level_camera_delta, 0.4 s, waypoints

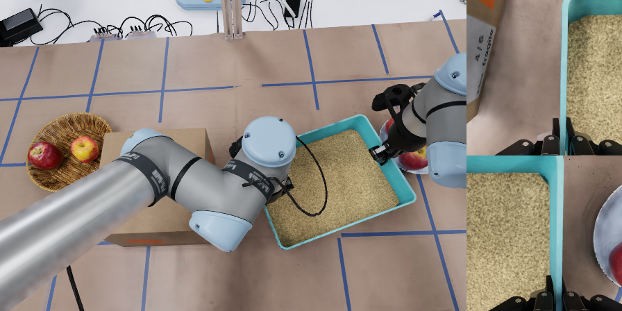R 325 687 290, -1 100 -1, 94 1 33, 7. L 28 688 188, -1 100 -1, 94 1 33, 8. Camera 797, -5 91 41, 100 6 0

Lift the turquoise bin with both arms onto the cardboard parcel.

R421347500501500500493 L420345498501500499492
